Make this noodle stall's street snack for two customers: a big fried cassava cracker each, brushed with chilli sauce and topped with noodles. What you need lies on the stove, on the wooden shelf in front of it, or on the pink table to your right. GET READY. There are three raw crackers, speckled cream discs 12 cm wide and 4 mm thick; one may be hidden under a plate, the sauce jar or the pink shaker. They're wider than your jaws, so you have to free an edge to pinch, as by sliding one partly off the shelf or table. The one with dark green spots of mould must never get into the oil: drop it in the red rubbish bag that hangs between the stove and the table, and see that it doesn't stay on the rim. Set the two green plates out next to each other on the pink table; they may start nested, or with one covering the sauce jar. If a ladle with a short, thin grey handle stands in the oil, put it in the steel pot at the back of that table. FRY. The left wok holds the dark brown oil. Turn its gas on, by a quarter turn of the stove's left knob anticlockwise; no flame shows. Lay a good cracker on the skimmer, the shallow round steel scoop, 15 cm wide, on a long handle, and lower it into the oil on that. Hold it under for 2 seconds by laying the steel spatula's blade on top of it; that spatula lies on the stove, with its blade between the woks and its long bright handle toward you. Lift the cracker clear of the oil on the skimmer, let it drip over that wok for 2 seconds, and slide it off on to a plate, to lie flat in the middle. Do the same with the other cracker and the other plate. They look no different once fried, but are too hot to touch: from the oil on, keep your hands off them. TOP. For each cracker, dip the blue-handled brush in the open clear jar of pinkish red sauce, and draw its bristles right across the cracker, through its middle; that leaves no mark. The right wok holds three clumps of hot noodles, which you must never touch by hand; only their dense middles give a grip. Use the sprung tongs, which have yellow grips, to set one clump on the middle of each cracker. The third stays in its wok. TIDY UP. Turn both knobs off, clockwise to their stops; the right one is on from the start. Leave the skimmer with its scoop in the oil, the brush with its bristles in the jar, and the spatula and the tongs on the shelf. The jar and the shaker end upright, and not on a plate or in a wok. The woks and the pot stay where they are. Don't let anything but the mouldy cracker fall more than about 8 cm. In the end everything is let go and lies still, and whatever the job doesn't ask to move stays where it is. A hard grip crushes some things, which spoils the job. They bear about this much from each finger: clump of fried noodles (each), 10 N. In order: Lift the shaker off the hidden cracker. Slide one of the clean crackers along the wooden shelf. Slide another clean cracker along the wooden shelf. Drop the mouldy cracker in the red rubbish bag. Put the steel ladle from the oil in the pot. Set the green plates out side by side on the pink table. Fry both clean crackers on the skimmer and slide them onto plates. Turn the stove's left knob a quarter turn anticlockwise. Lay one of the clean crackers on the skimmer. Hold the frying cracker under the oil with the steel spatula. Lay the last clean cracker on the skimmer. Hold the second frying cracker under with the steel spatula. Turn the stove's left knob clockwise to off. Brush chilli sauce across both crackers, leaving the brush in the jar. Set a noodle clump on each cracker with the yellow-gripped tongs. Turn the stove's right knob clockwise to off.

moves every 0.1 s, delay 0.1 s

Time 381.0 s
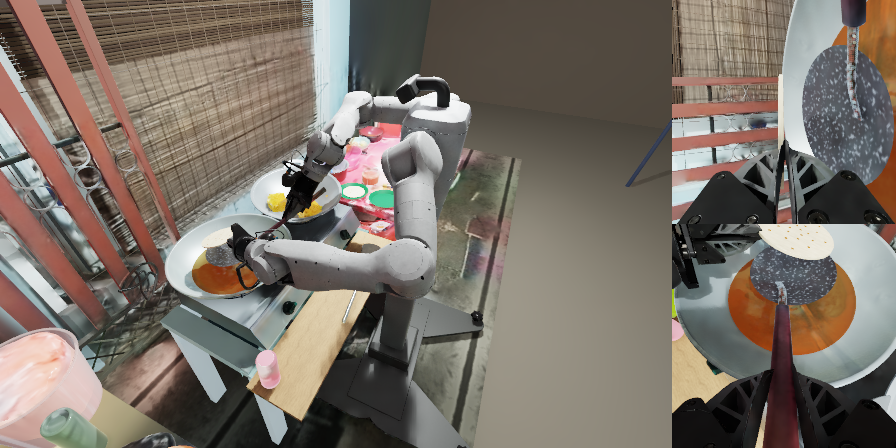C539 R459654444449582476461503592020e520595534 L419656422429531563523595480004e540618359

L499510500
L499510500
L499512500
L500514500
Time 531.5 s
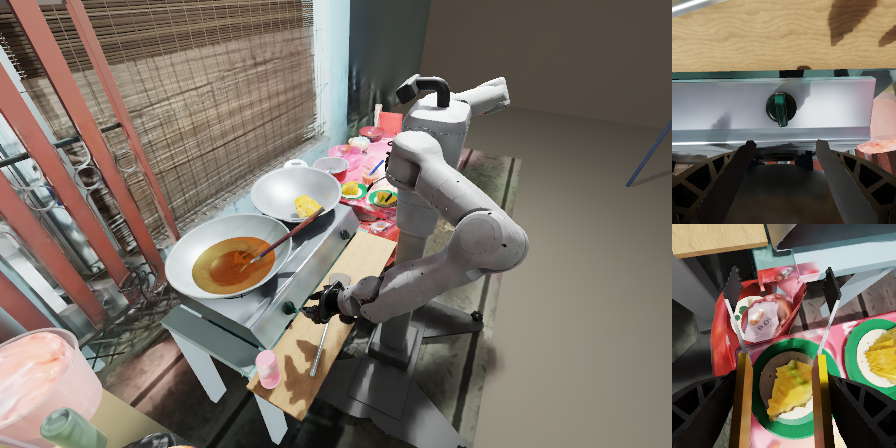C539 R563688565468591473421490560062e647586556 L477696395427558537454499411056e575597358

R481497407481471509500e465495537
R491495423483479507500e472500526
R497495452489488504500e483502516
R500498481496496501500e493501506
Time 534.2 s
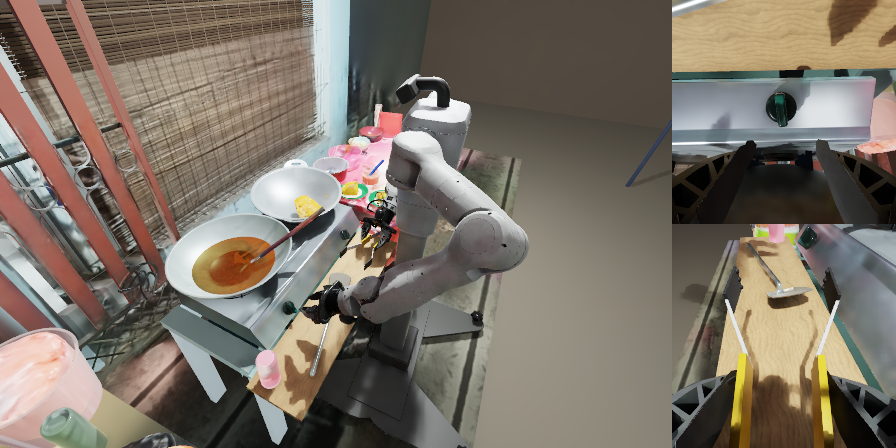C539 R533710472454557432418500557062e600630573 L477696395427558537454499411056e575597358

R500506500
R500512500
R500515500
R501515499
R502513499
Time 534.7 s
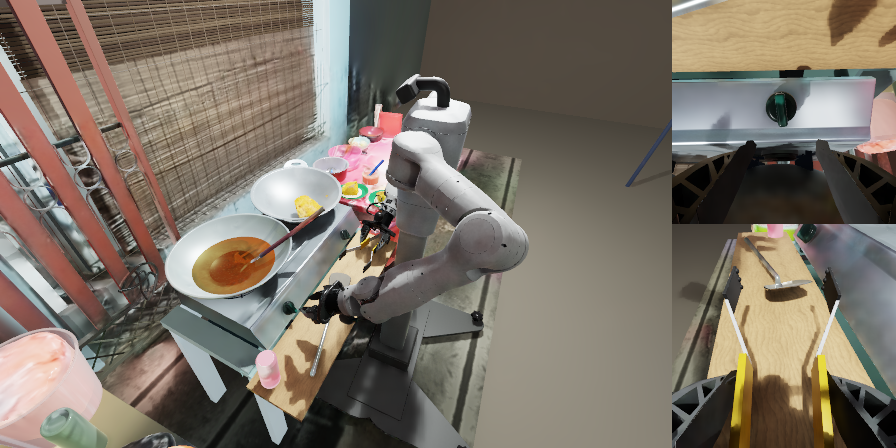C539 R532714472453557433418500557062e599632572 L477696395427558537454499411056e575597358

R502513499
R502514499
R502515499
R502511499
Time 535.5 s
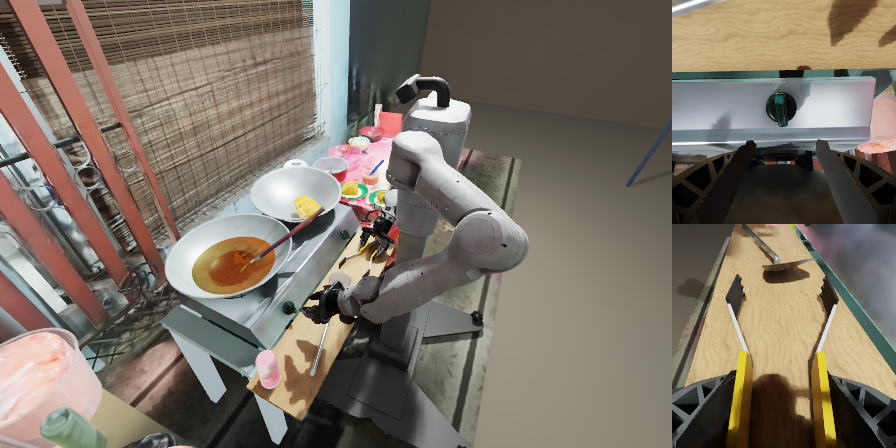C539 R532723472453557433418500557065e598636569 L477696395427558537454499411056e575597358

R501500499500500500508
hold
hold
hold
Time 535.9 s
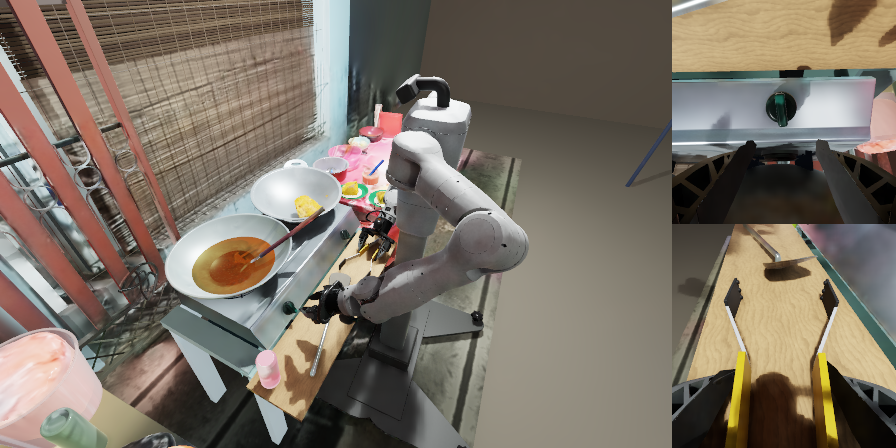C539 R532723472454558433418500557076e598636569 L477696395427558537454499411056e575597358

R502494501
R503489504
R503487506
R501491505
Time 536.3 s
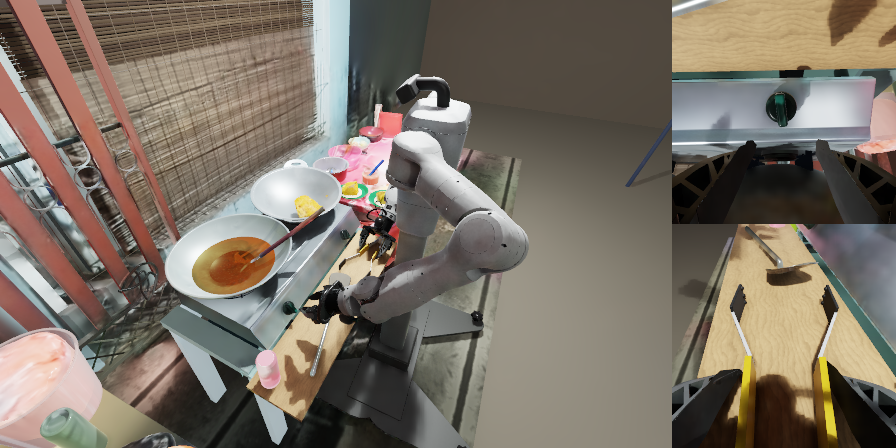C539 R533720473454557432417500557076e599634570 L477696395427558537454499411056e575597358

R501490505
R502488506
R502486506
R501491505
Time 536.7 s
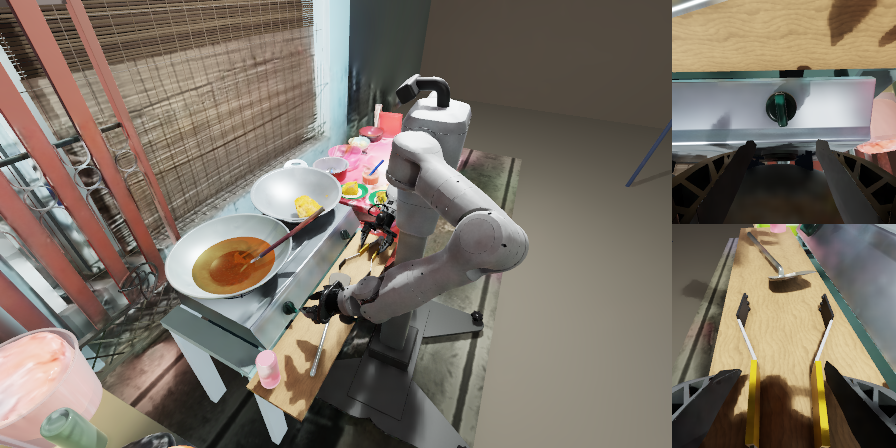C539 R535716474454557432417501556076e600631572 L477696395427558537454499411056e575597358

R499496504
R499499503
R498500502
R498501502
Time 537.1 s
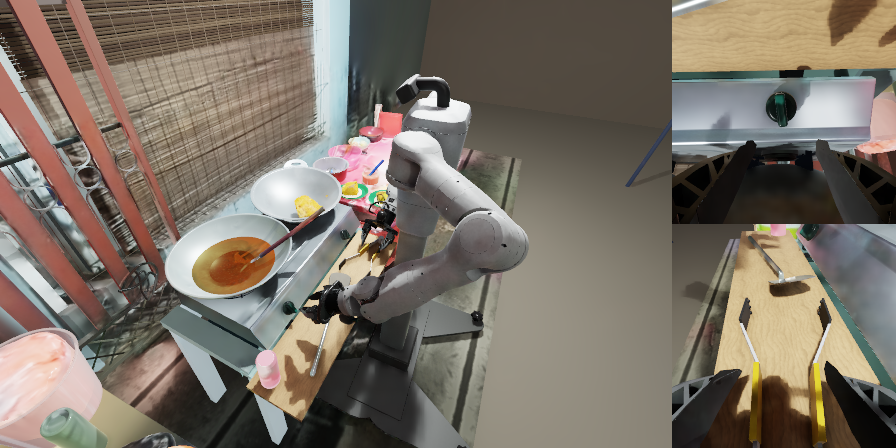C539 R535714475454557432417501556076e601629573 L477696395427558537454499411056e575597358

R498500502
R498500502
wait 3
R499499499501497500500e497500501
R496494495502490503500e490499503
R491488491504481506500e480498505
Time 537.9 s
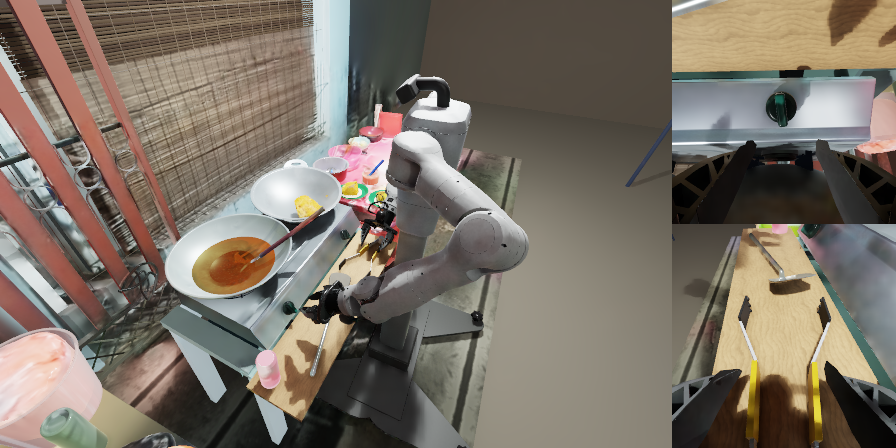C539 R534714475456558431415500553076e599629574 L477696395427558537454499411056e575597358

R490486492507474507500e471495507
R490486500511471507500e466491509
R491489511516470507500e464486509
R490492520518472506500e465483508
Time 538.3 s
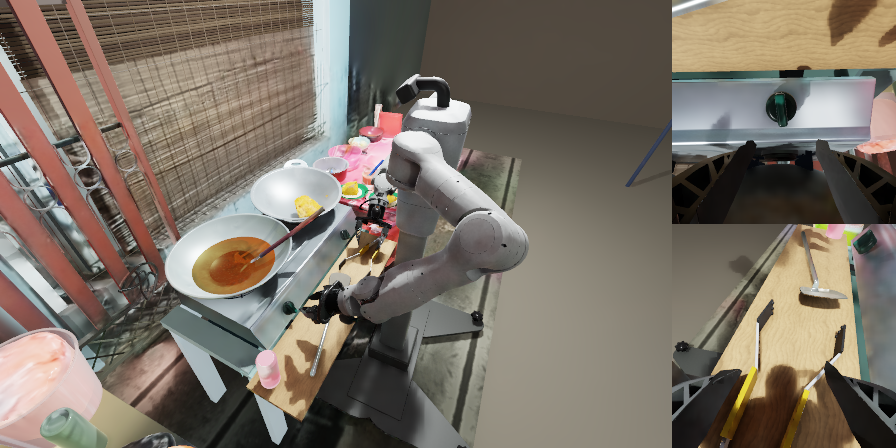C539 R532710474479565427402488517076e589626576 L477696395427558537454499411056e575597358

R489494526518477505500e469483507
R490495526515483504500e477484505
R494496517509490502500e486489503
R498499507504496501500e493496501
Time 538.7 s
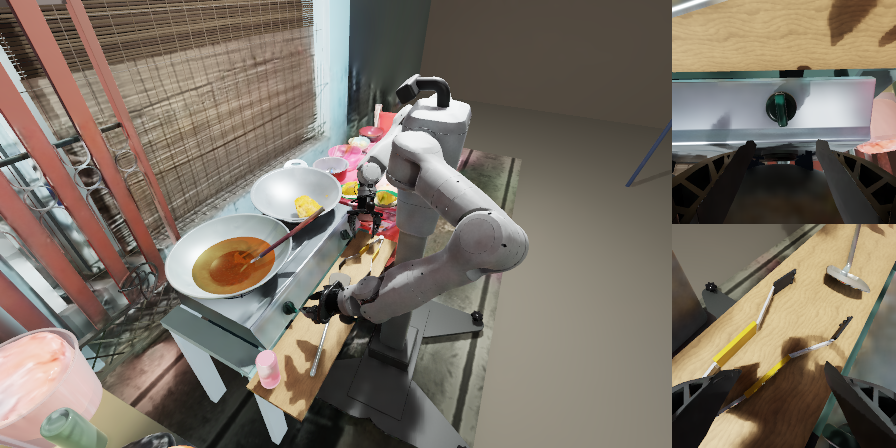C539 R529707484495579439403482485076e578620579 L477696395427558537454499411056e575597358

R501500500
R502500498
hold
hold
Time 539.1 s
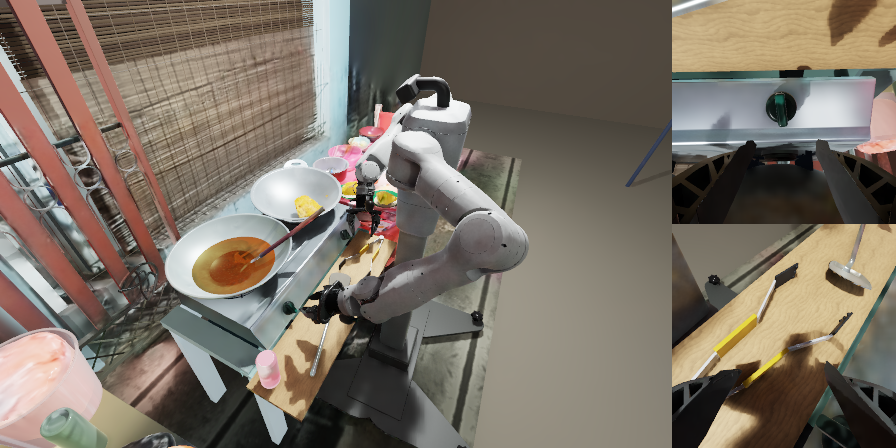C539 R528707485495581441403482482076e577619579 L477696395427558537454499411056e575597358

hold
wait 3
R500500498501496501500e495500499
R502498494505488502500e482500496
R502495491510478504500e467498493
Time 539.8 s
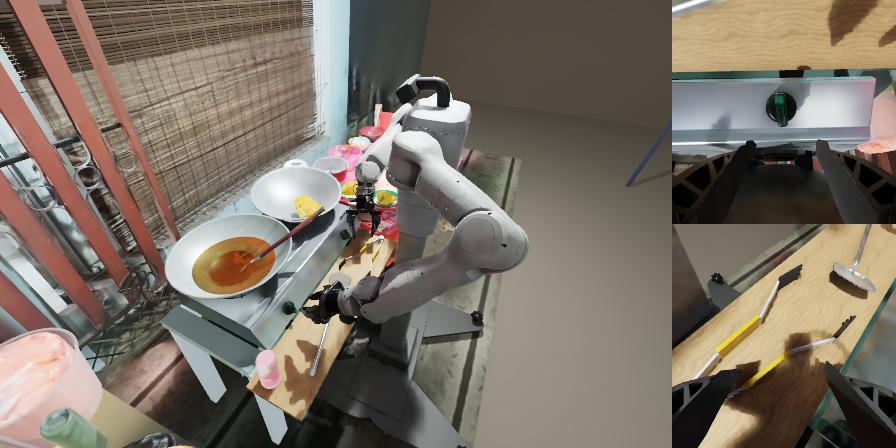C539 R529707484498582442404481477076e574619578 L477696395427558537454499411056e575597358

R499493493515470507500e454494488
R494492501520466510500e446488484
R487491511525466512500e444482480
R480489518527470513500e447478477
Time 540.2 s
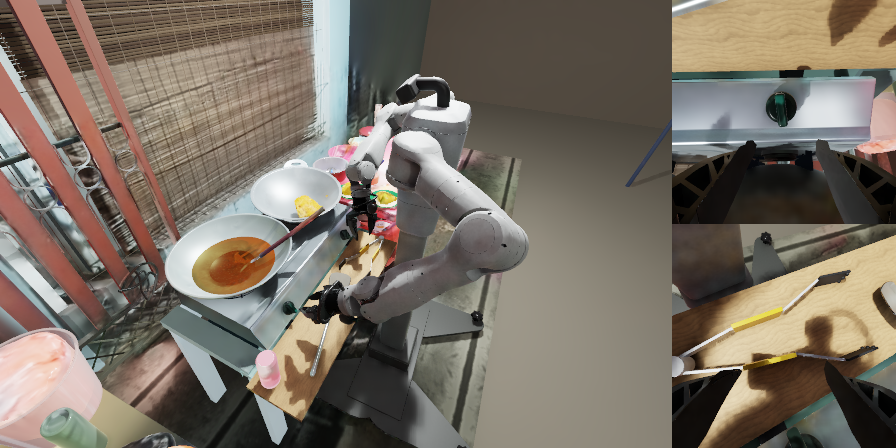C539 R528705484509594467426484435076e556616573 L477696395427558537454499411056e575597358

R476486520525475513500e455476477
R477486519520481511500e467478481
R484490512513488507500e480485488
R494495505505495503500e492493495
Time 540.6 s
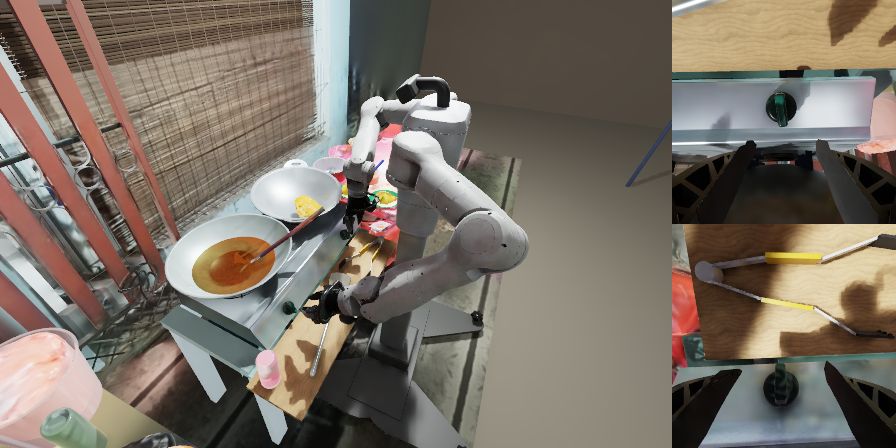C539 R520700491498600500453499412076e540608564 L477696395427558537454499411056e575597358

hold
hold
hold
hold
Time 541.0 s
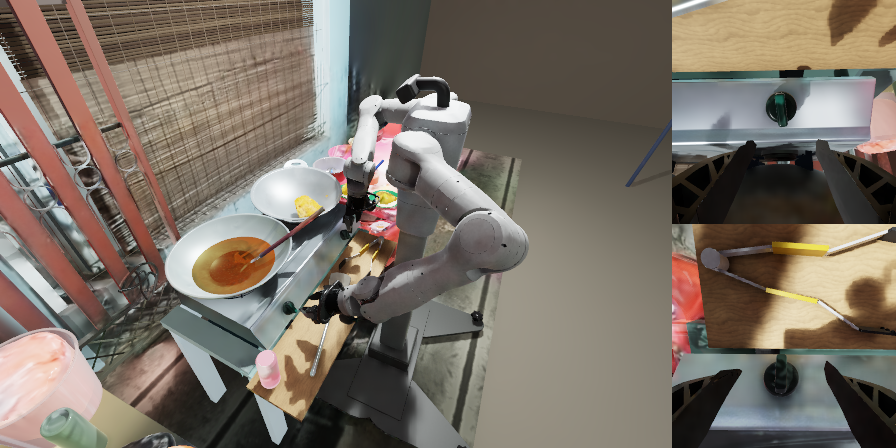C539 R519699492496600502456500410076e538607563 L477696395427558537454499411056e575597358

R497506502500501500495
R495511503500501500495
R496511503500500500492
R497511502500499500492e496498497
R496513503500500500492e495498496
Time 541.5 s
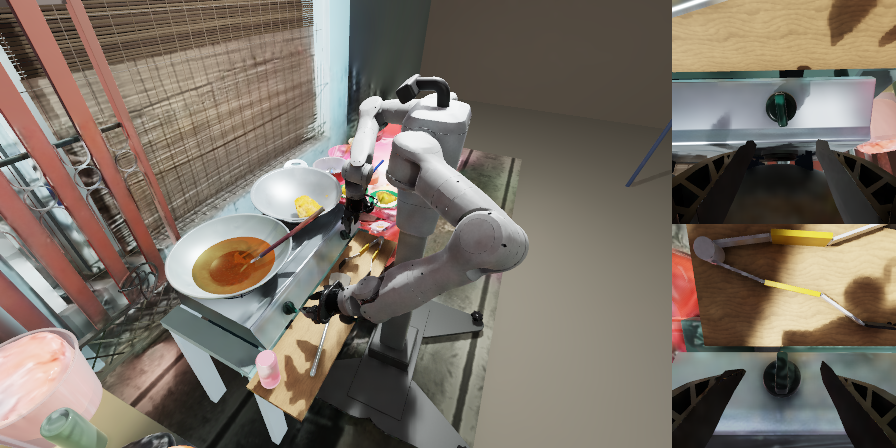C539 R517703493496600502455500411067e538608563 L477696395427558537454499411056e575597358

R494513505501500500492
R495513504501500499492
R495514502500500500492
R495514502500500500492
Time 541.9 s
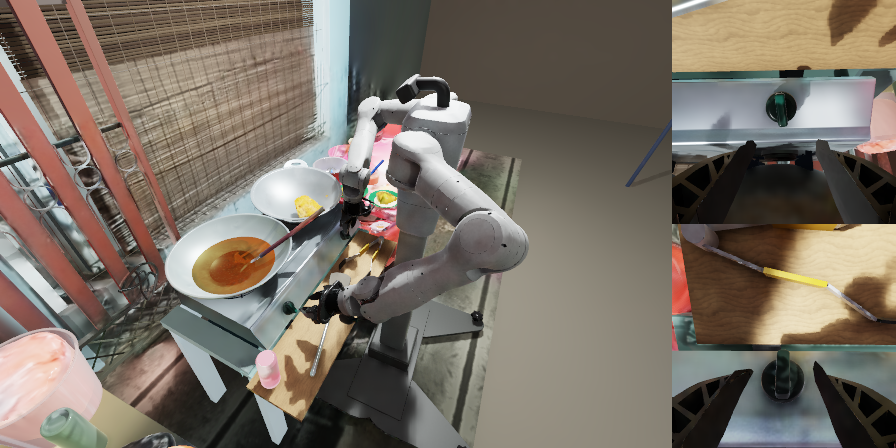C539 R515708494495600502455500411056e537608561 L477696395427558537454499411056e575597358

R498510502500500499492
R498507501500500500492
R498507501500500500492
R499505500500500500492
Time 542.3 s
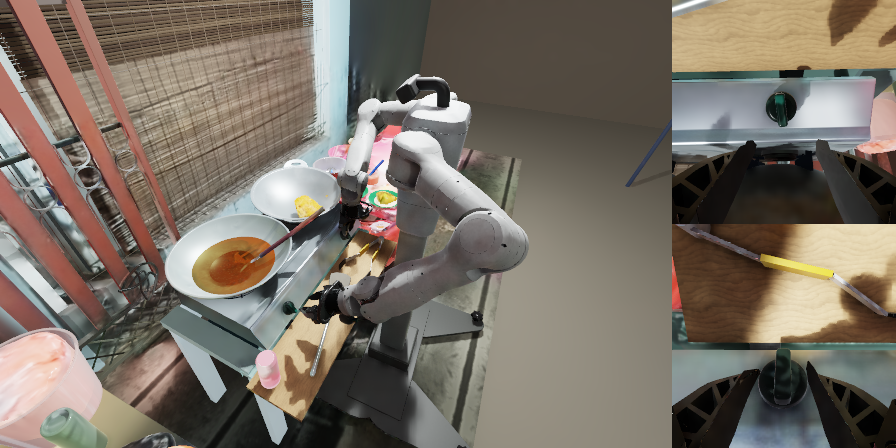C539 R513712495496600502455500411044e537610561 L477696395427558537454499411056e575597358

R500502499500500500492
R500501499500500500492
R500501499500500500492
R500500499500500500492
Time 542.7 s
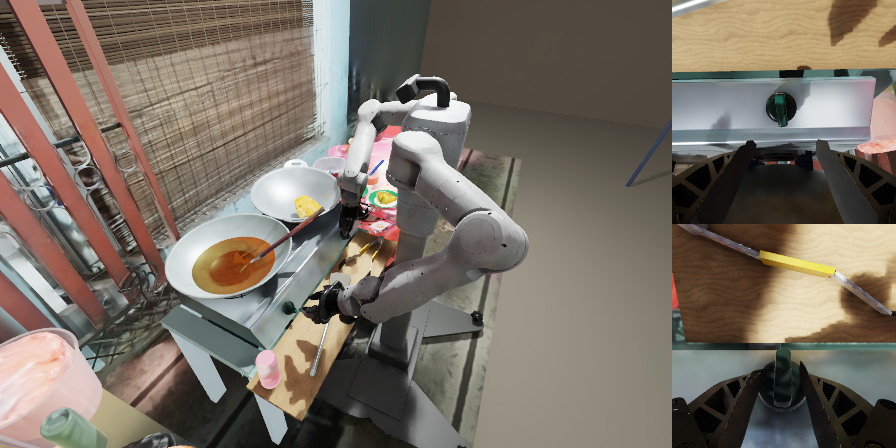C539 R513713495496600502455500411032e537610561 L477696395427558537454499411056e575597358

R500500499500499500492
R500500500500500500492
R500500500500500500492
R500500500500500500492
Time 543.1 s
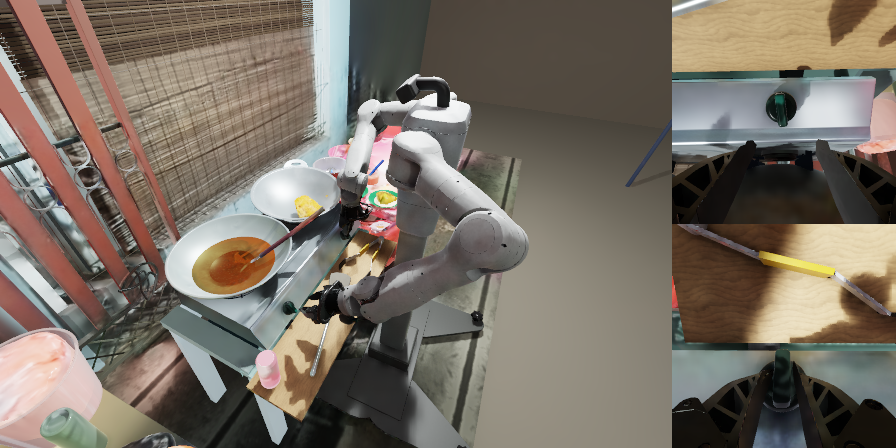C539 R513713495495600502455500411021e537610560 L477696395427558537454499411056e575597358

R500500500500500500492
R500500500500500500493
R500500500500500500495
hold
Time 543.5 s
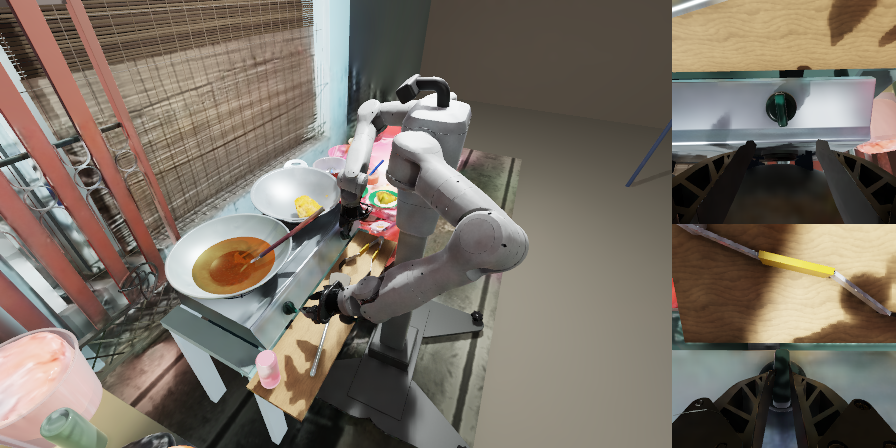C539 R513713495495600502455500411013e537610561 L477696395427558537454499411056e575597358

hold
R500500500494504503506
R500500499489509506500
R500500499487511507500
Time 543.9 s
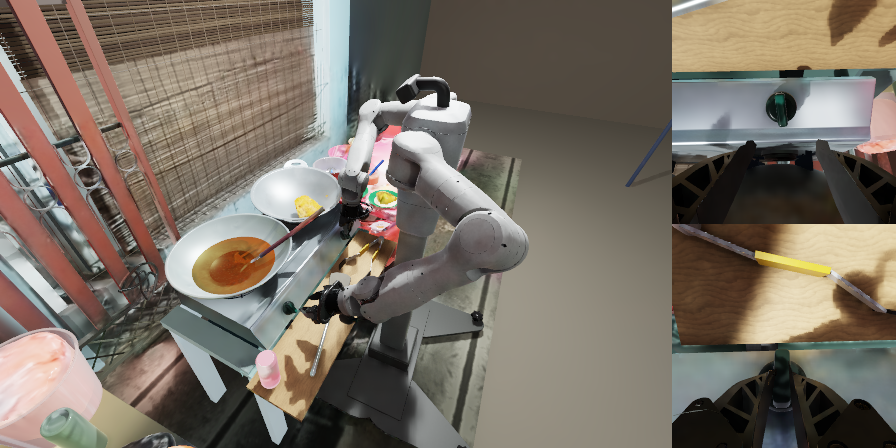C539 R513713495493600497452494413013e540611563 L477696395427558537454499411056e575597358

R500500499487511506500
R500500499486511507500
R500500499486511507500
R500500499486511507500
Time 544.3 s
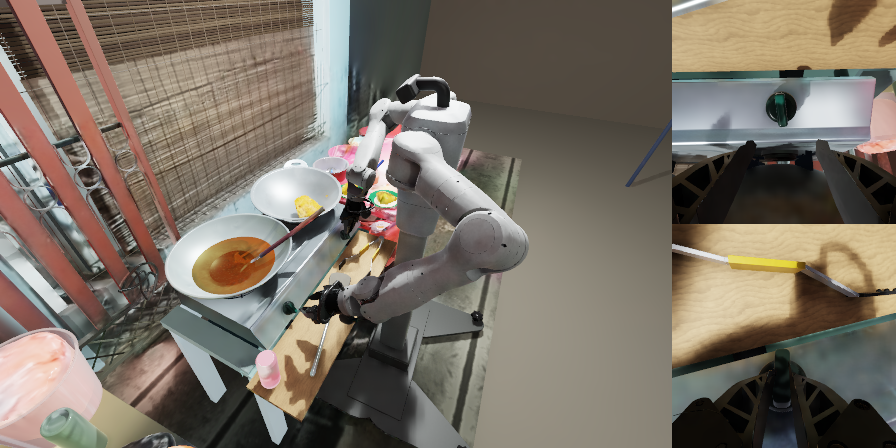C539 R513713494481596480440473424013e553612572 L477696395427558537454499411056e575597358

R500500499487511507500
R500499499487511507500
R499499499486511507500
R499499499486511507500
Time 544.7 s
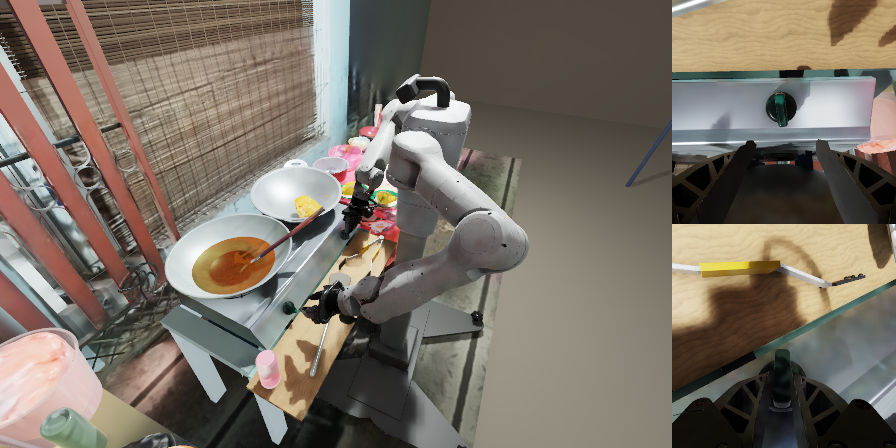C539 R512712494468588466434453442013e566615578 L477696395427558537454499411056e575597358

R499499499487511507500
R499499499487511507500
R499499499486510507500
R499499499486510507500
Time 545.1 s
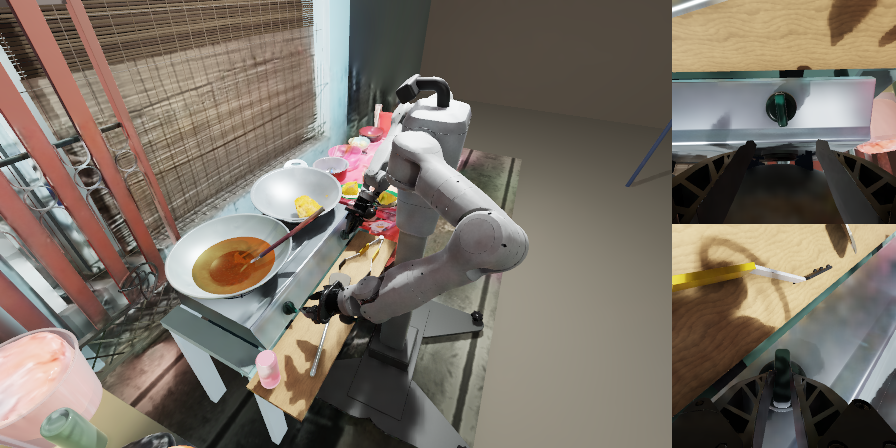C539 R512712494453576456432437463013e577617580 L477696395427558537454499411056e575597358

R499499499486511507500
R499499499487511507500
R499499499487510507500
R499499499486510507500
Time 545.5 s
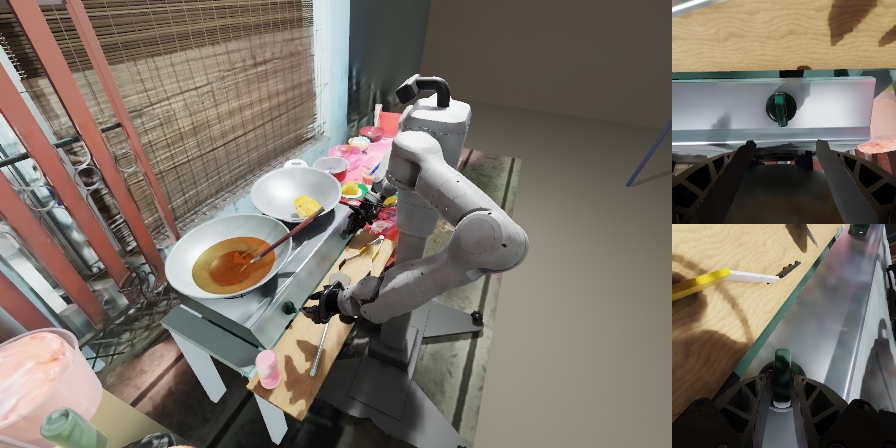C539 R512712494439562450435425487013e585621579 L477696395427558537454499411056e575597358

R499499499486511507500
R499499499487511507500
R499498499487510507500
R499498499488509506500
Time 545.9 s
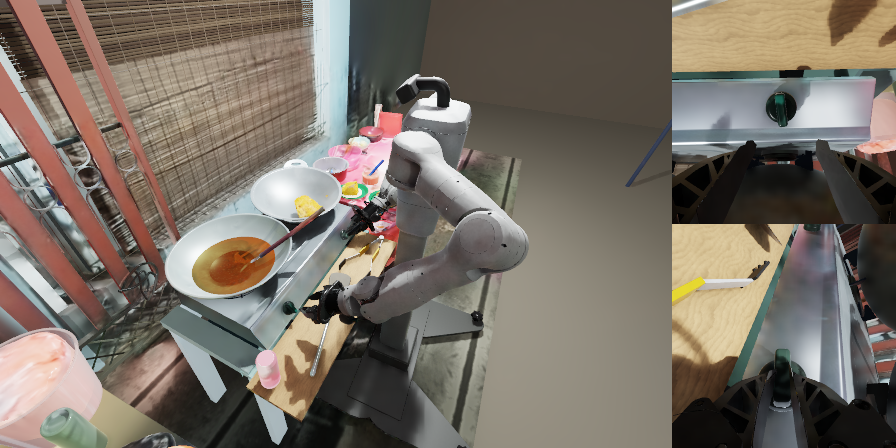C539 R512712494426545450443419512013e588626576 L477696395427558537454499411056e575597358

R499499499489508505500
R499499499491507505500
R499499500493506504500
R499499499496503502500
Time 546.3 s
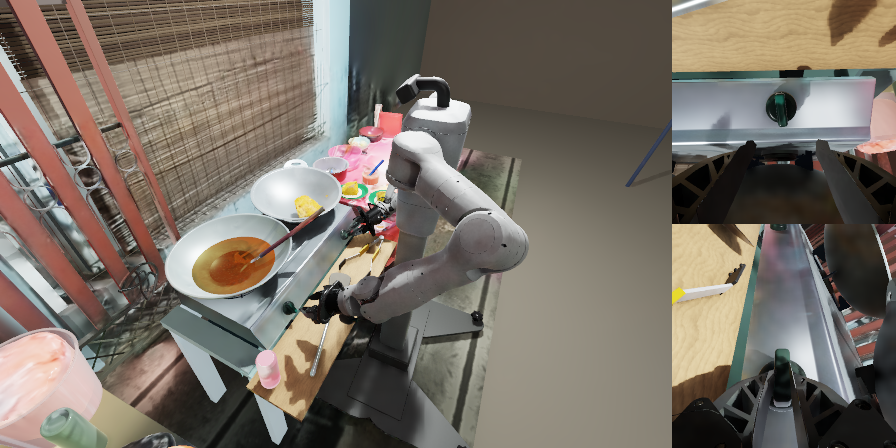C539 R511711494418533454451418530014e590631573 L477696395427558537454499411056e575597358

hold
R499499499499500500518
R499499499499500500518
R499500500500500500512
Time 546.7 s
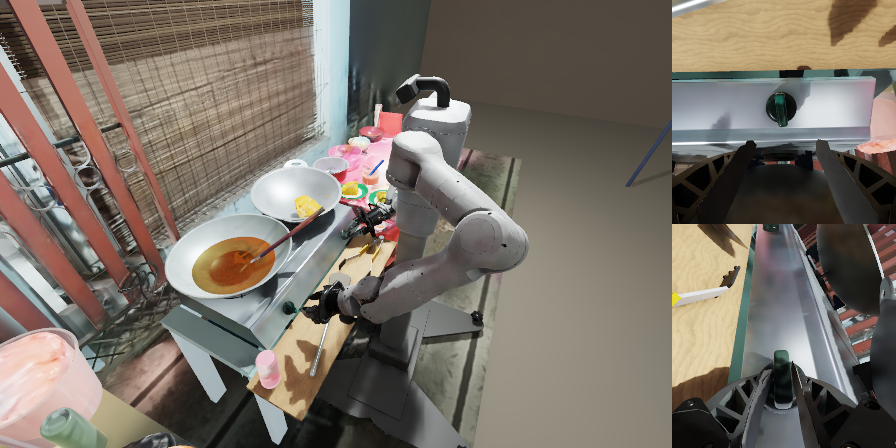C539 R511711493417531454452419533025e590633572 L477696395427558537454499411056e575597358

hold
hold
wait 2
R504496498
R508492496
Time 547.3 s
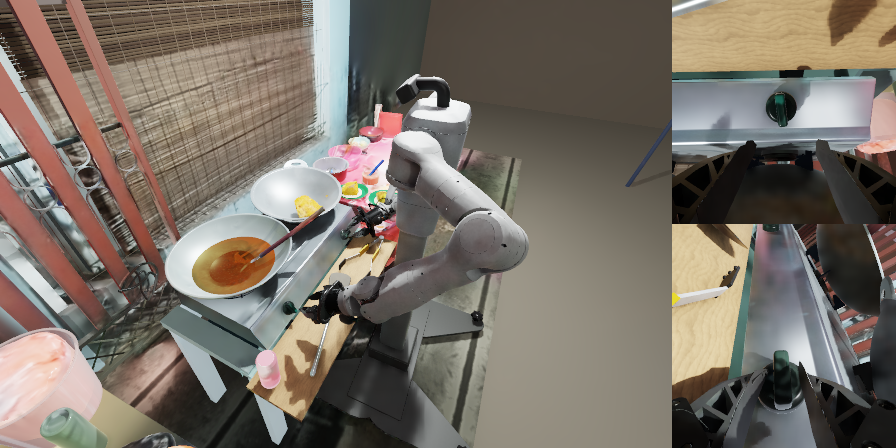C539 R511711493417531454452418533032e590632572 L477696395427558537454499411056e575597358

R511490495
R513491494
R509494496
R510496499500500500514
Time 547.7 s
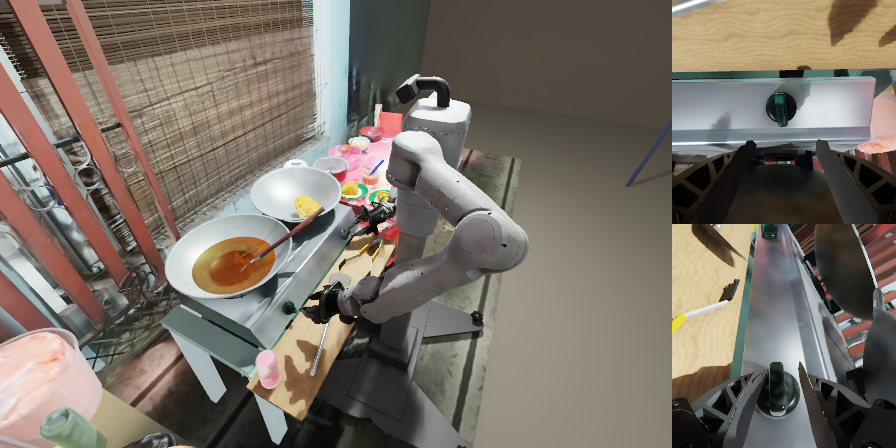C539 R514707492417530454452418533032e592631573 L477696395427558537454499411056e575597358

R512496501500500500514
R514496501500500499507
R512496501
R510496501
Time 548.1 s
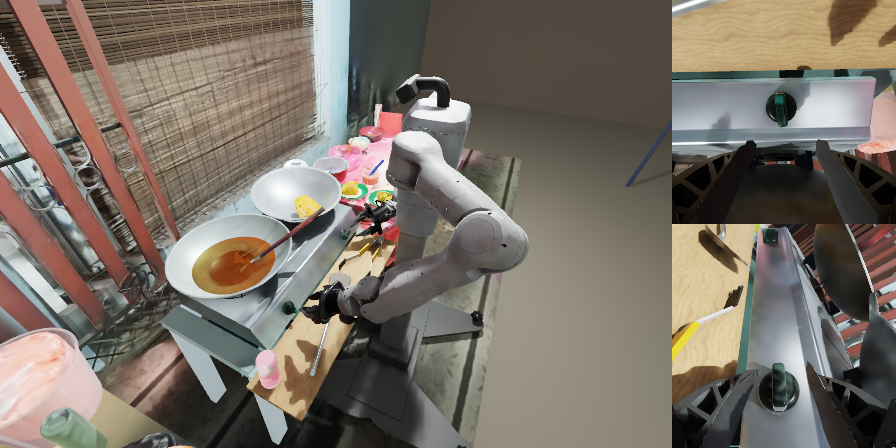C539 R518705492416531454452418533045e594629574 L477696395427558537454499411056e575597358

R510497501
R509497502
R508498501
R508494502500500500511
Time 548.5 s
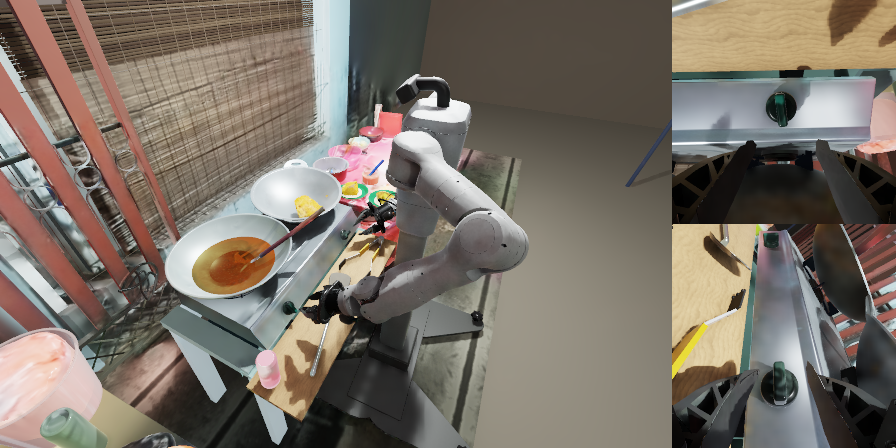C539 R521704493416531454452418533045e596627575 L477696395427558537454499411056e575597358

R508489502500500500511
R508487503500500500507
R507487503
R505493502
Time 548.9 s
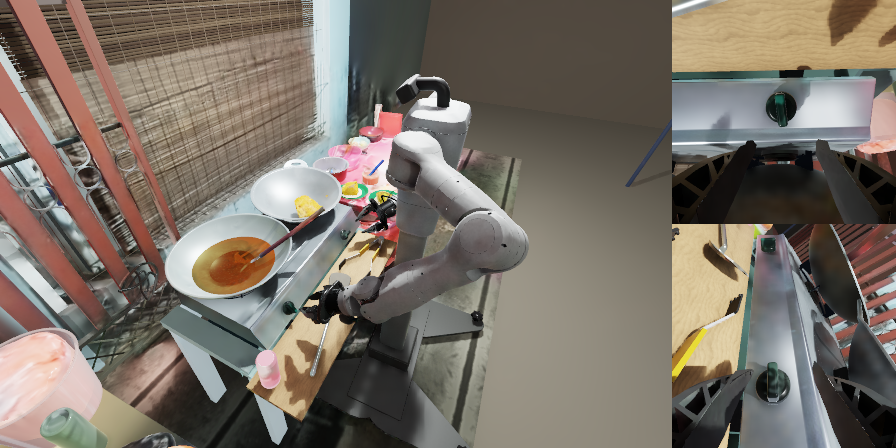C539 R524700494416530454452418533056e599624577 L477696395427558537454499411056e575597358

R503498501
hold
hold
hold
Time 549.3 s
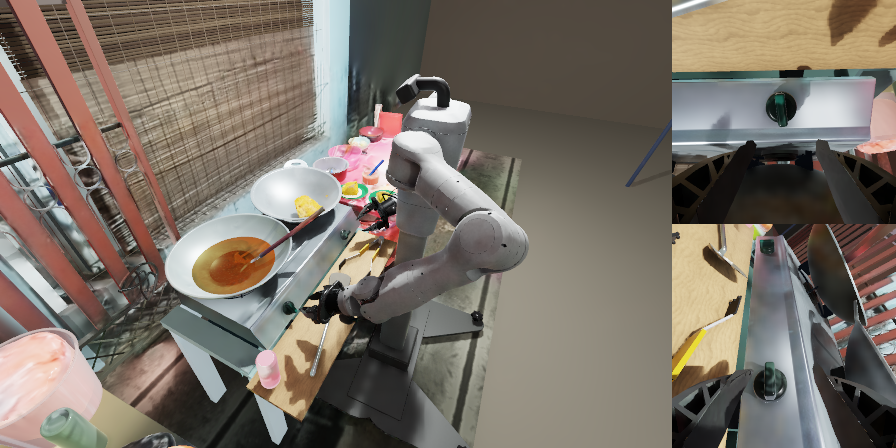C539 R525699494416530454452418533056e600623577 L477696395427558537454499411056e575597358

hold
hold
hold
hold
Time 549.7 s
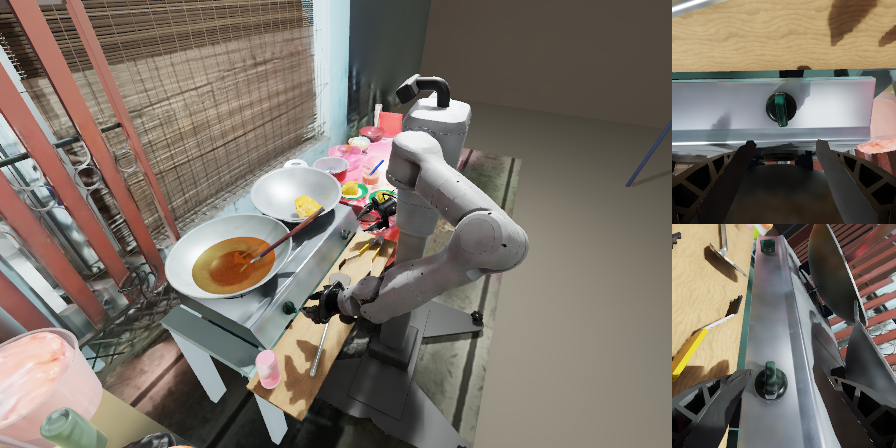C539 R525699494416531454452418532056e600623577 L477696395427558537454499411056e575597358

hold
hold
hold
hold
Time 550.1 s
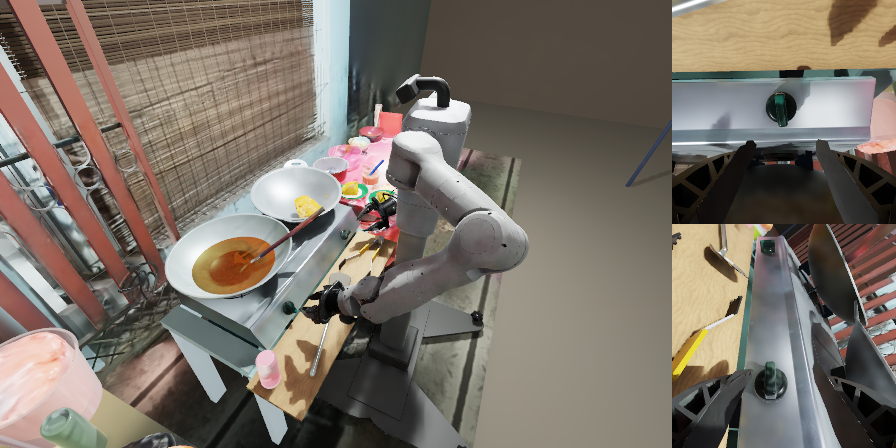C539 R525699494416531454452418533056e600623577 L477696395427558537454499411056e575597358

hold
hold
hold
hold
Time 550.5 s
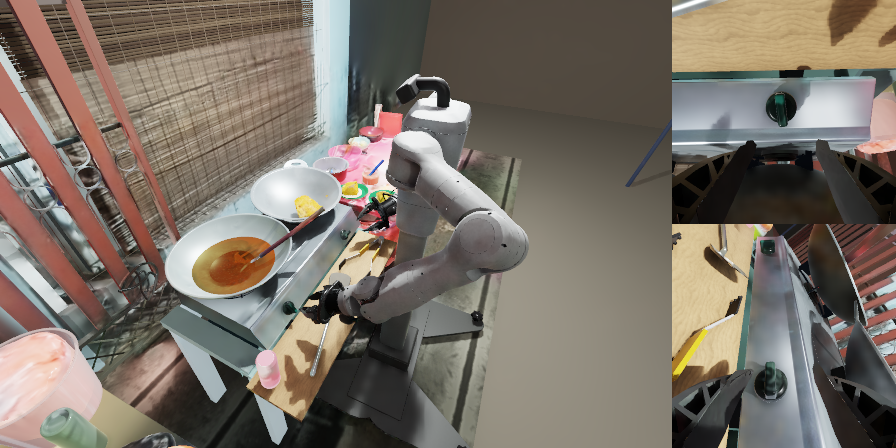C539 R525699494416531454452418533056e600623577 L477696395427558537454499411056e575597358

done
